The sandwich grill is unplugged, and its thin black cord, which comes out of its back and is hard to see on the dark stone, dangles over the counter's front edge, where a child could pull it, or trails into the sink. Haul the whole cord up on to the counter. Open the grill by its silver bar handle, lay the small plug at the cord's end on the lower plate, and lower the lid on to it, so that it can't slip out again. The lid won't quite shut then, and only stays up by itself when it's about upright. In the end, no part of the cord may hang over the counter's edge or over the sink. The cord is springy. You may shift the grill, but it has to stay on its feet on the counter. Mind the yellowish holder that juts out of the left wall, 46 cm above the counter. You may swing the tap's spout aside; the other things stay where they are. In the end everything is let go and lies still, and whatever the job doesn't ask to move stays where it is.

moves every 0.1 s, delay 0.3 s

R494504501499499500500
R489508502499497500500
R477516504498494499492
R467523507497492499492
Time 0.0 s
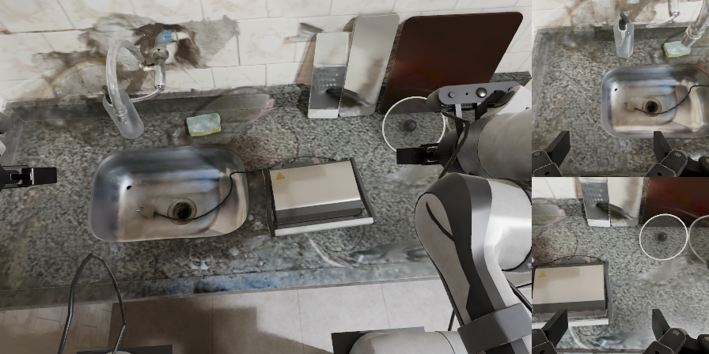C563 R575648332497588547600499507088e570600182 L397646322495588547600503504088e422600173

R465524508497491499494
R462526509497491499500
R461527510497491499500
R459528511497490499500
R468521509498493500500
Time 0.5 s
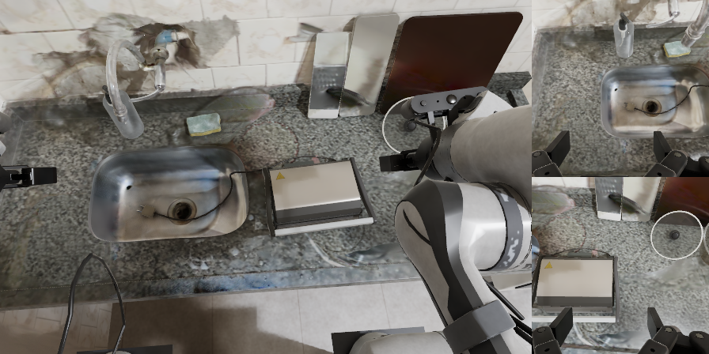C563 R567654333496590544599497515080e572598184 L397646322495588547600503504088e422600173

R467522509497493500492
R465523509497492500492
R460526510497491500494
R467522509497493500500
R466523509497493500500
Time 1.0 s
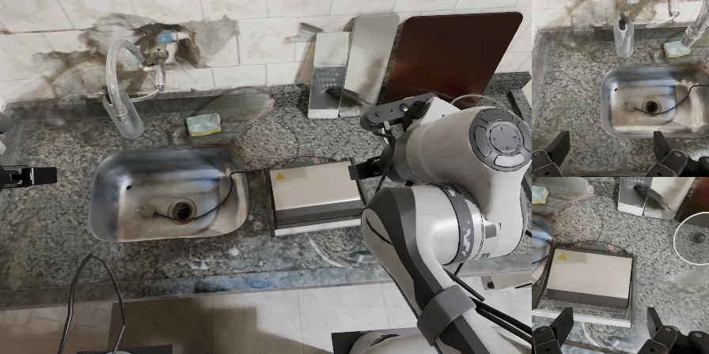C563 R555663334493592540596496526076e576593190 L397646322495588547600503504088e422600173

R465524509497492500500
R460527510496491500500
R467522509497493500500
R466523509496492500492
R464523511496492500492
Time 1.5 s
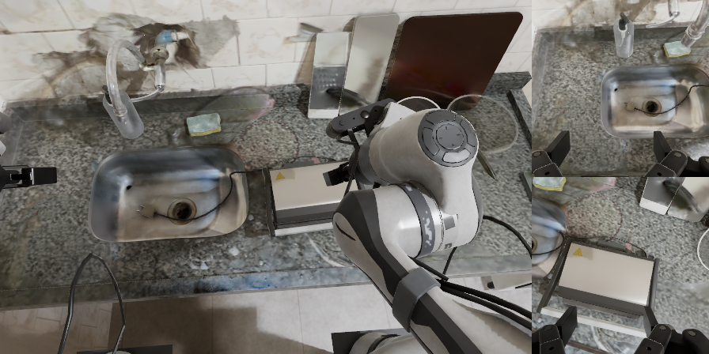C563 R543672336491593536593495536073e578586199 L397646322495588547600503504088e422600173

R459524512496490500494
R465519512497492500500
R464521512497491499496
R463522513496491499500
R458525513496489499500
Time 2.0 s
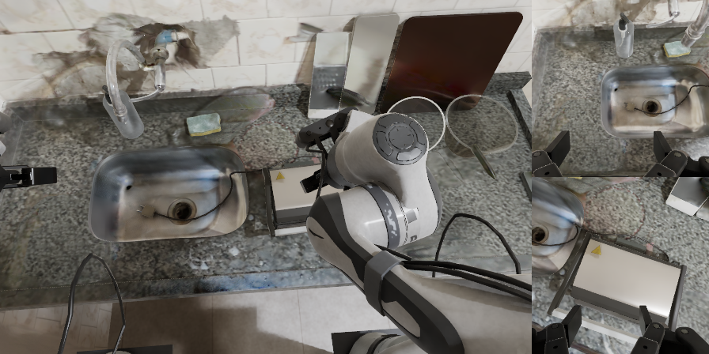C563 R531681336489594531589496546065e577579211 L397646322495588547600503504088e422600173

R465520512496491500500
R464522513496491500500
R463524514496491500500
R458527514496489499500
R465522512497491500500
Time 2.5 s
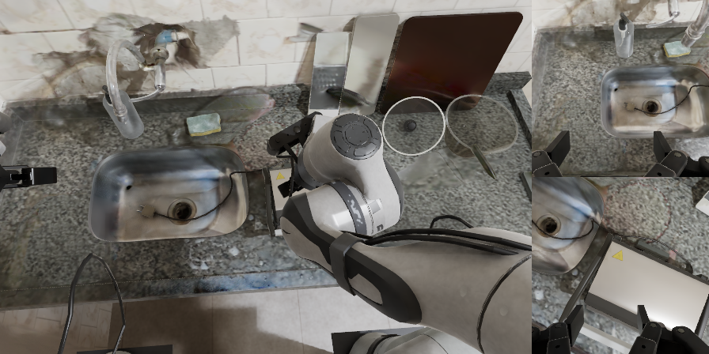C563 R519689338488596526584496555060e573574226 L397646322495588547600503504088e422600173

R463523513497491500492
R462524513497490500492
R458526513496489500494
R464522512497491500500
R463524513496491500500
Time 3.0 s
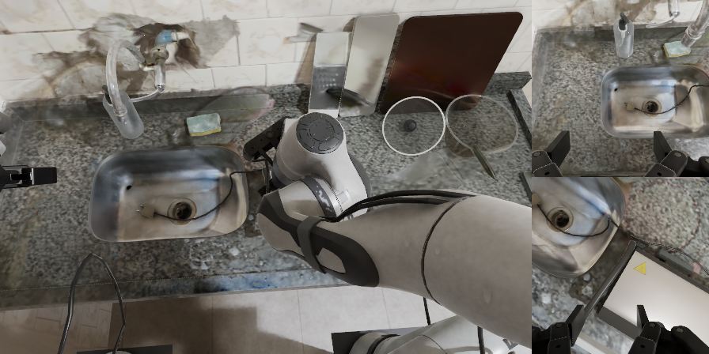C563 R508698340487597521577496563056e566572240 L397646322495588547600503504088e422600173

R461525513497491500500
R457527514496490500500
R464522512497492500500
R463525513498491500500
R462527514498491500500
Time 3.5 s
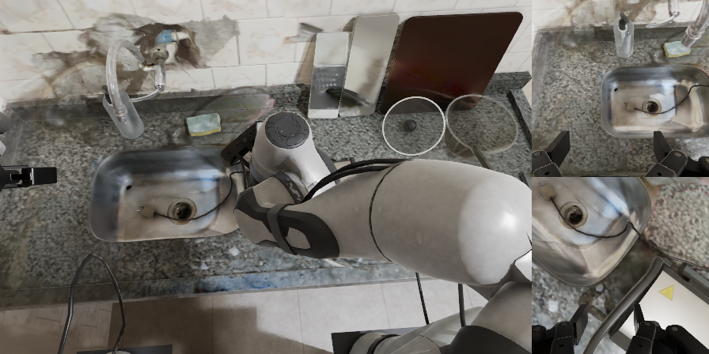C563 R497706341487598516570498571053e559573253 L397646322495588547600503504088e422600173

R459529514499490500500
R467524512499492500500
R466526513500492500500
R465528514500492500500
R461530515501491500500
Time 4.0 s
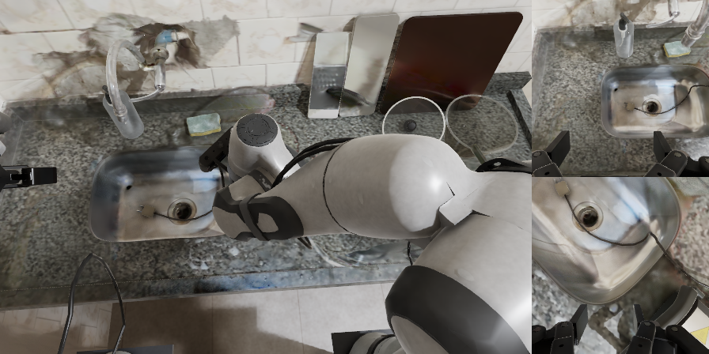C563 R484715342486598511563500577053e550577266 L397646322495588547600503504088e422600173

R467525513501493500500
R466527513501493500500
R464528513501493500500
R461531514501493500500
R467525513501494500500
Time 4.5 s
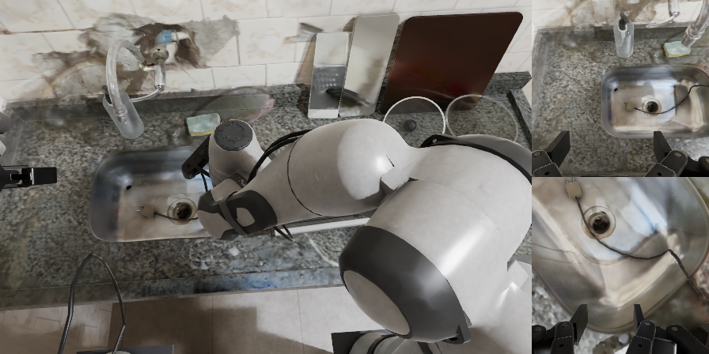C563 R473725344486599509557501582053e542583276 L397646322495588547600503504088e422600173

R466527514501494500500
R465529515501494500500
R462531516501494500500
R468526514501495500500
R467528515502495500500
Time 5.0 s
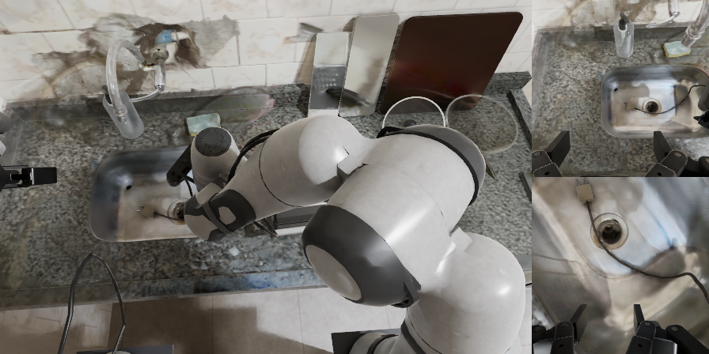C563 R462734345485599507550501587053e535591284 L397646322495588547600503504088e422600173

R465529515502494500500
R461531516502493500500
R468525515502494500500
R466525516502494500500
R464525516502494499500
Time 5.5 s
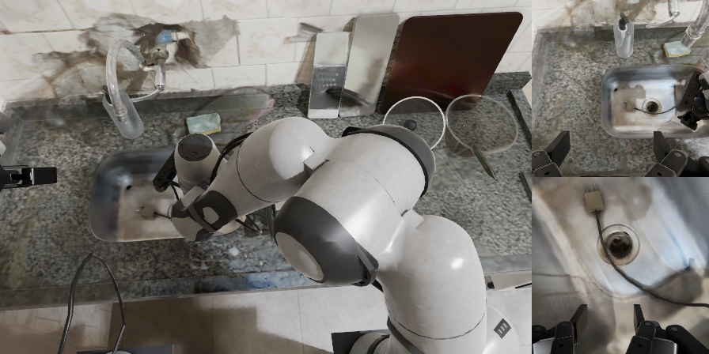C563 R451744346484599506544502590053e527600290 L397646322495588547600503504088e422600173

R462524517502494499500
R458524516501493499500
R456524516501494498500
R458522516501494498500
R470516514501495498500
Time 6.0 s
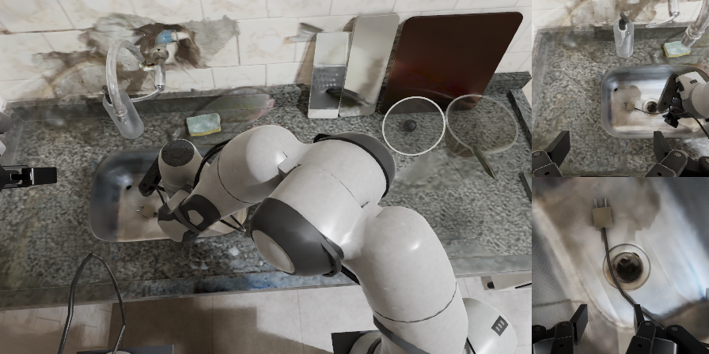C563 R439752348483598505539502592053e520610294 L397646322495588547600503504088e422600173

R474514514502496498500
R478511513502496498500
R479510513502496498500
R481509512501496498500
R483508511501496498500
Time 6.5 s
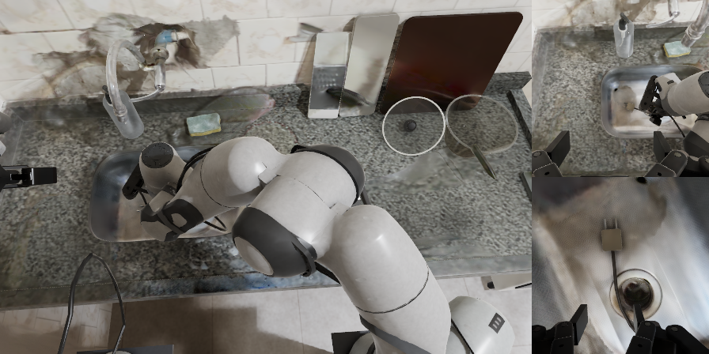C563 R427759349483598504535502594053e514621296 L397646322495588547600503504088e422600173

R486507510501497498500
R488506509501497499500
R488505508502497499500
R489505507501497499500
R489505507501497498500
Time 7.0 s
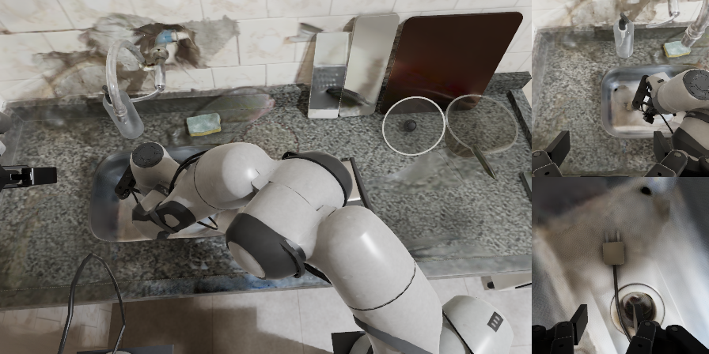C563 R421761351483598504534502594053e511627296 L397646322495588547600503504088e422600173

R492504506501497498500
R494502506501497498500
R496501506501497498500
R498501506501498498500
R499500505501498498500
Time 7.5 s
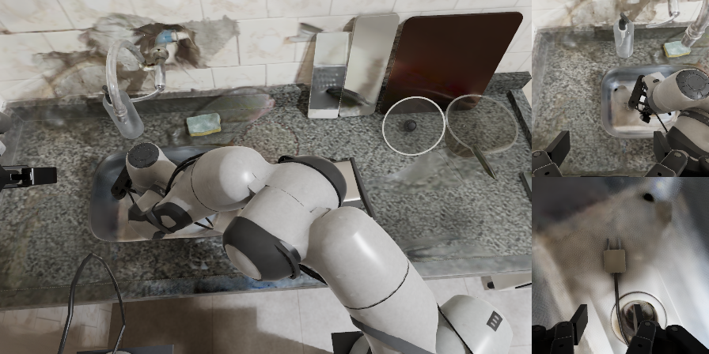C563 R418762351482598504533502594053e510630296 L397646322495588547600503504088e422600173

R499501505501498498500
R499501504
R499501503
R499501502
hold
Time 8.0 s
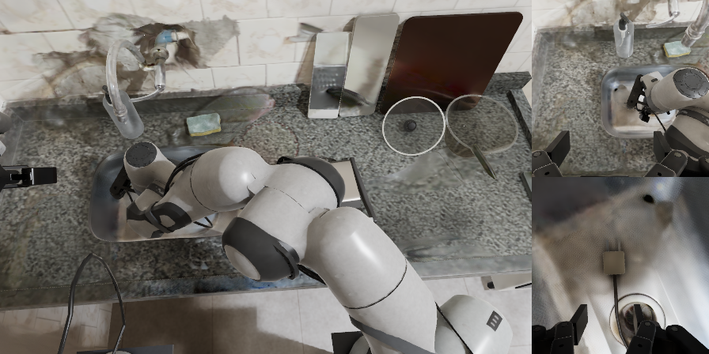C563 R417763352483599504532501595053e509631296 L397646322495588547600503504088e422600173

hold
hold
hold
hold
R500505500500500501486
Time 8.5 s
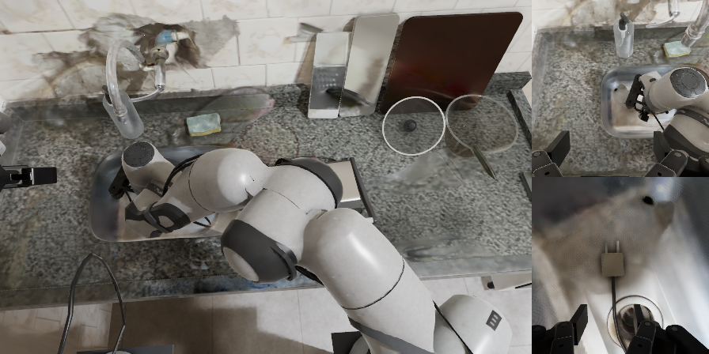C563 R417763353484599505531500595053e509632296 L397646322495588547600503504088e422600173

R499510500500499501486
R496524500500498501480
R494534501501498501490
R492532501501498502492
R490531502
R489527504501499502500
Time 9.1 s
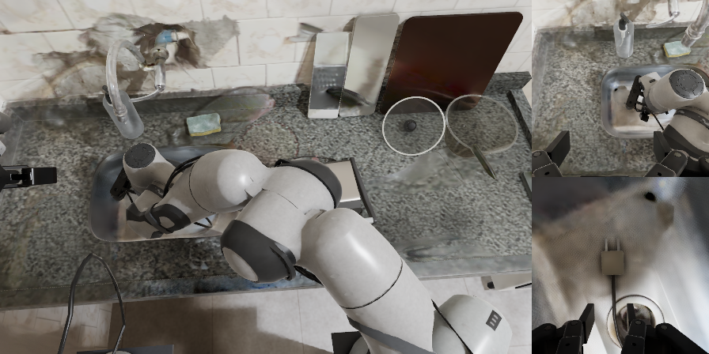C563 R417766352485599504530500596035e508634296 L397646322495588547600503504088e422600173

R489523505502499502500
R490516506502500502500
R492514505
R492512505
R493511505
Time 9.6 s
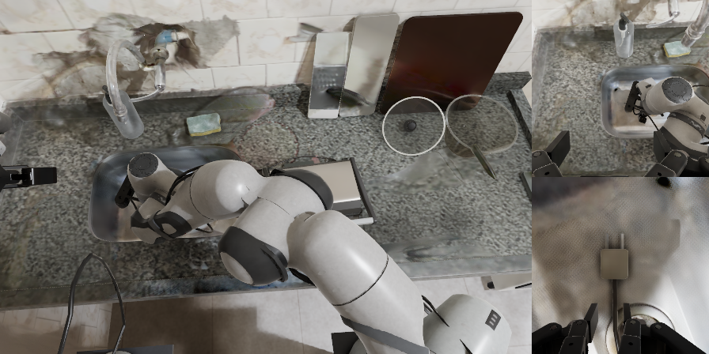C563 R416777352485599504528501596030e506644297 L397646322495588547600503504088e422600173

R494511504
R494509504
R495509503
R495509504
R495507503501500502470
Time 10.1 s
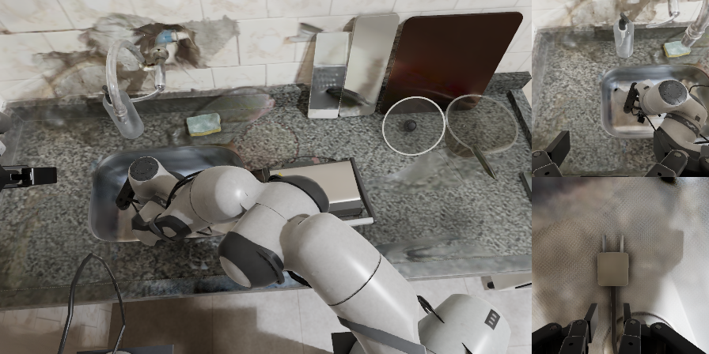C563 R415781352485599504528500596030e506649297 L397646322495588547600503504088e422600173

R496504503501500502470
R496502503500500502472
R496501503500500502482
R496500502500500502491
R497500501500500502495
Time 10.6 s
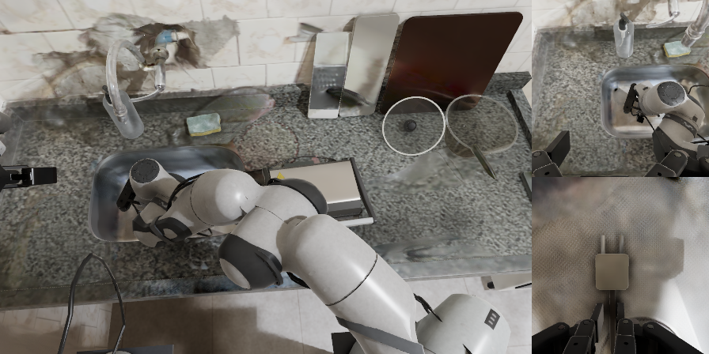C563 R414783352485599504528500596014e505652297 L397646322495588547600503504088e422600173

R498500501500501501495
R498500500500501501495
R498500500
hold
hold
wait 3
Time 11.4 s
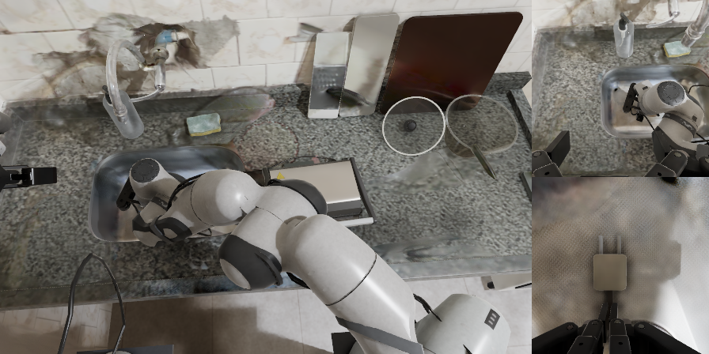C563 R414783353484599505527500596005e505652297 L397646322495588547600503504088e422600173

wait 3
R501495500500502500495
R502490500500503500495
R506476500500507500495
R510464499499511500495
R521454499499515499495
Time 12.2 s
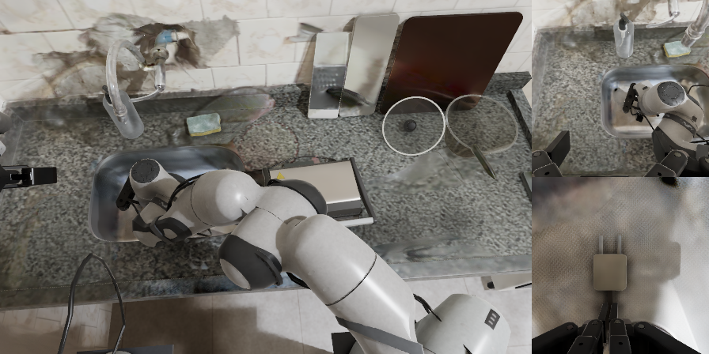C563 R413783353483598505528500596005e505652297 L397646322495588547600503504088e422600173

R531448498499519498495
R533458497499515497495
R542462496499517497495
R548465495499520497495
R544473495499518497495
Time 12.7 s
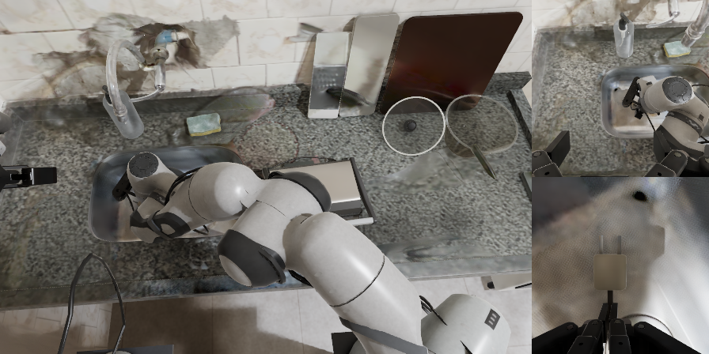C563 R413774355481598508542501591005e506644297 L397646322495588547600503504088e422600173

R548471495499520497495
R549467495500522497495
R543471494500518497495
R545467495500519497495
R547465495500522498495
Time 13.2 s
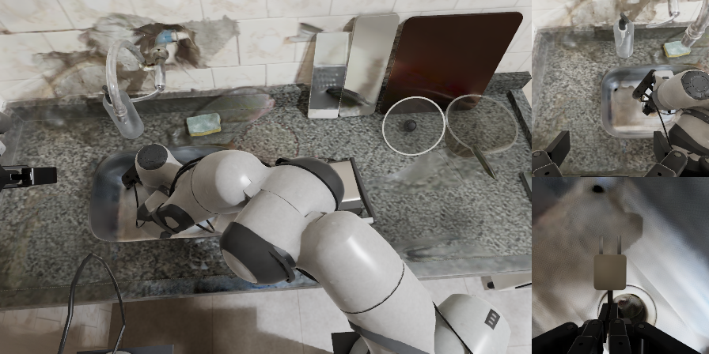C563 R424765358484598510561502579005e509630295 L397646322495588547600503504088e422600173

R542469495500519498495
R544467498499520498495
R545464500499522498495
R539469500499519499496
R541466501499520498496
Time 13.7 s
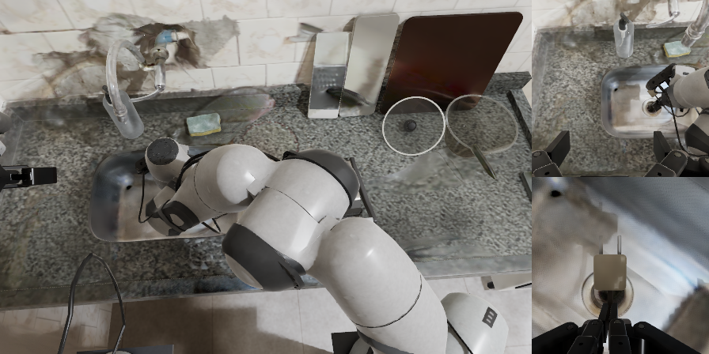C563 R435757360488598514578501562005e511619292 L397646322495588547600503504088e422600173

R542464502499522498496
R538469500498519498496
R540466500498520498496
R542465501497522498496
R538469499497519498496
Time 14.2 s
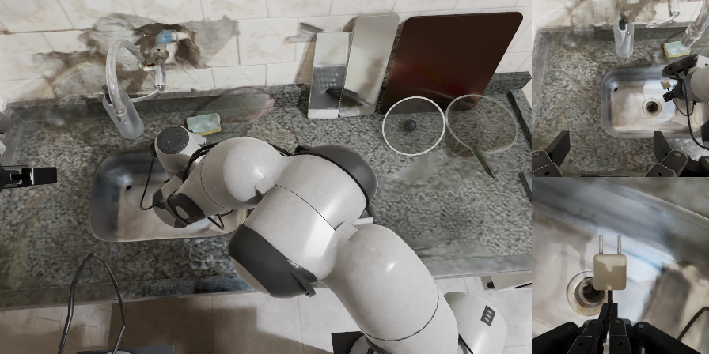C563 R445747365491598517591501542005e514611288 L397646322495588547600503504088e422600173

R539467500497520498496
R541466501497522498496
R537471498497519498496
R539470500497521499496
R542471502497523499496
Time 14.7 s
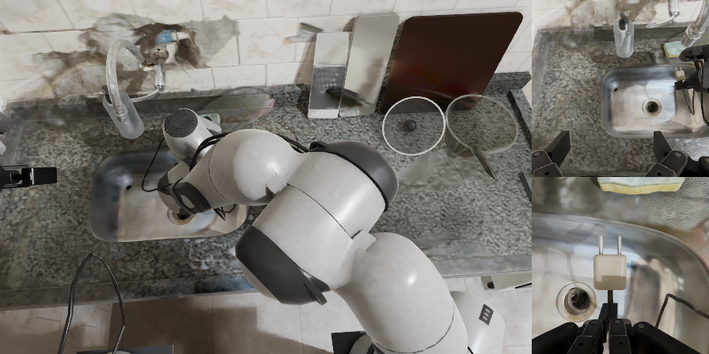C563 R454738371495598519598501520005e518604285 L397646322495588547600503504088e422600173

R538476500497519499496
R541477502497520499496
R544478504497522500496
R540482502497520500496
R542481504497521500496
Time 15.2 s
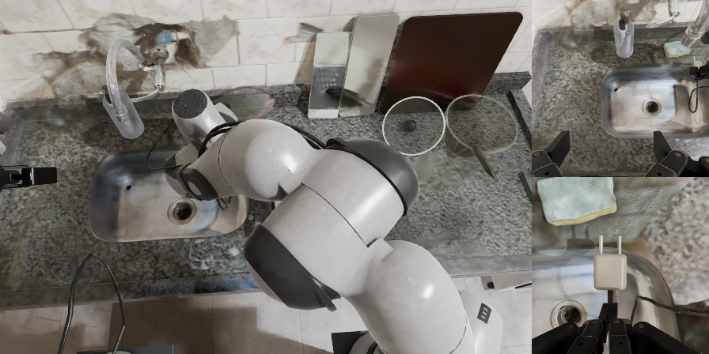C563 R464730377500598520600501496005e521600283 L397646322495588547600503504088e422600173

R544481505496522500496
R539483502496519500496
R540482505496521500496
R541481508497522500496
R536483507497520500496
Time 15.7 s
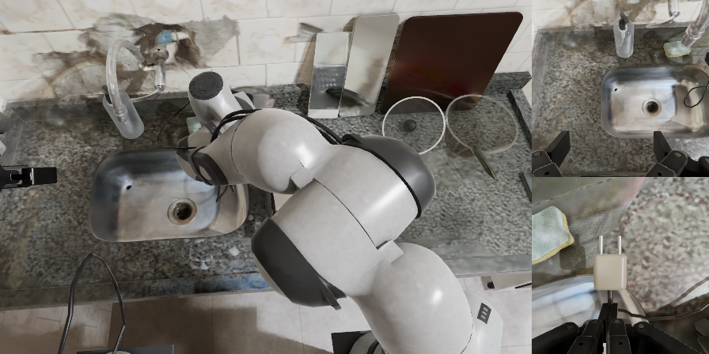C563 R477725384504598520596501472005e523598283 L397646322495588547600503504088e422600173

R540483507497521501496
R543484506496522501496
R540486504496520501496
R544488501496520501496
R546491499497521501496
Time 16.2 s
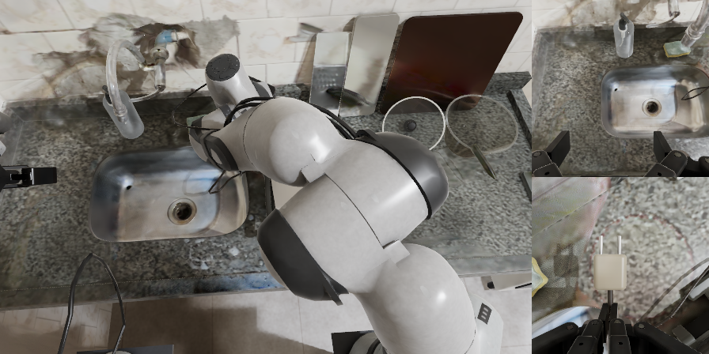C563 R489721390509598518587501451005e525597284 L397646322495588547600503504088e422600173

R544492496497520501496
R547494494497521501496
R550495492496521502496
R549496490496521502496
R551496490496521502496 L505502500500502501494
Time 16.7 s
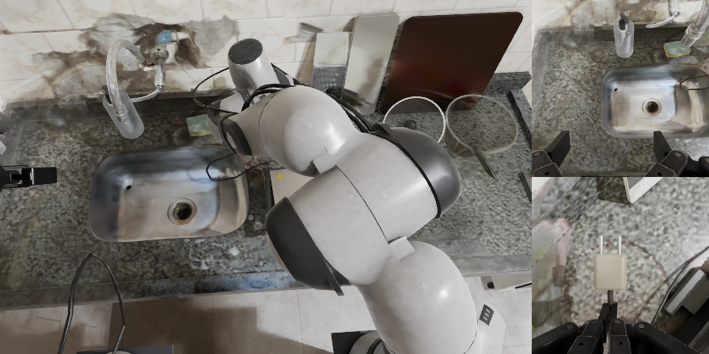C563 R504718396513598516573502432005e528596286 L397646322495588547600503504088e422600173

R551496490497522502496 L510504500500503501494
R547496489497521502496 L514505500500505501500
R548496488497521503496 L526509501500509502495
R549497486497521503496 L537513501500513503495
R547497486496521503496 L542514501500514504500
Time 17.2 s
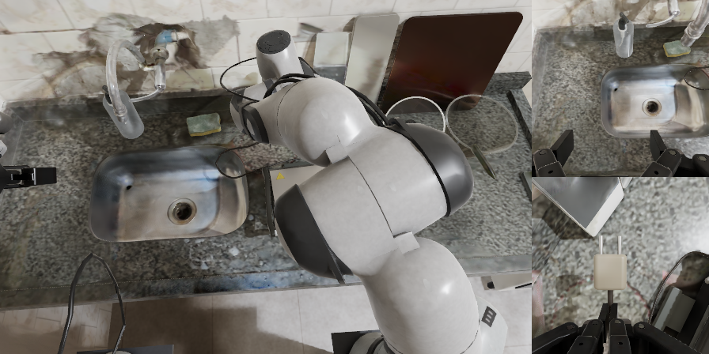C563 R521718399516598513555502416005e531596288 L397647322495588547600504504082e421600173

R547497484496520503496 L547516501501516504495
R545497484497520503496 L549517501501517504495
R544498483497520503496 L551518501501517504500
R534498483497516502496 L540514501501514503500
R534498482497516503496 L540514501501514503495
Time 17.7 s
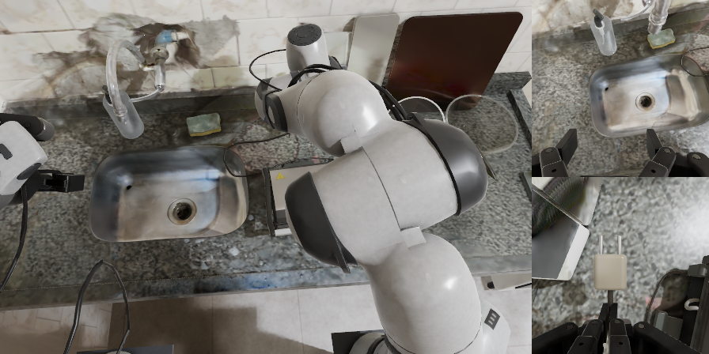C563 R538718400518598509534502406005e534596290 L409651323497589546599508489074e417599173

R536498483497517503496 L542515502501515503495
R540498482497519503496 L548517502500517503500
R534498483497516503496 L540515502500514502500
R535499483497516503496 L541516502500514502494
R535500482497517503496 L543517503500515503494
